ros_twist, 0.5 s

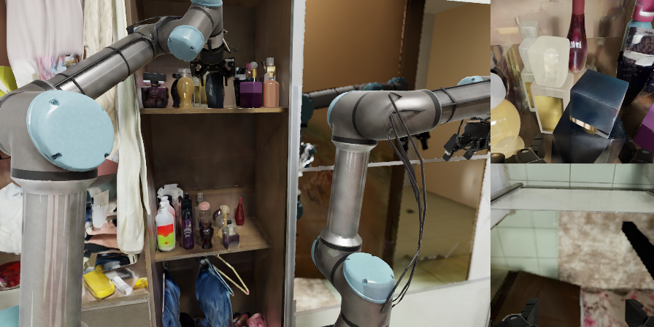R 265 -899 417, 48 0 -88, -2 100 -1, 88. L 470 -78 676, 75 -15 -65, -19 -98 0, 75. Camera -554 53 634, 95 -22 -22, -23 -97 0

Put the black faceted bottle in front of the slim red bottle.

right_twist: {linear: {x: 0.000, y: 0.000, z: 0.000}, angular: {x: 0.00, y: 0.00, z: 0.00}}
right_gripper: {position: 0.088}
left_twist: {linear: {x: 0.001, y: 0.000, z: 0.000}, angular: {x: 0.00, y: 0.01, z: 0.00}}
left_gripper: {position: 0.019}
